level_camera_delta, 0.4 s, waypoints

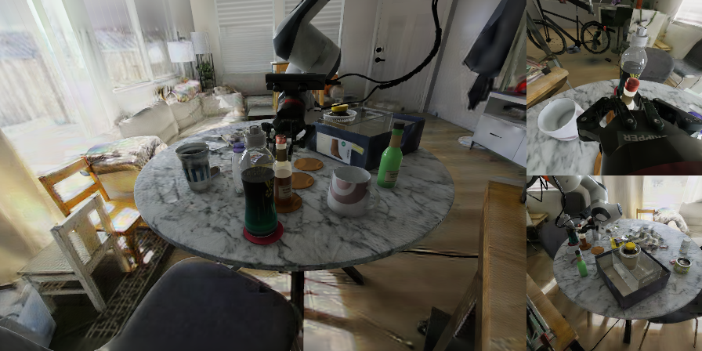R 32 215 497, -24 49 -84, -96 -1 27, 35. Camera 352, -3 47 88, 100 5 0

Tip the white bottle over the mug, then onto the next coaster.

R480455564522500493530
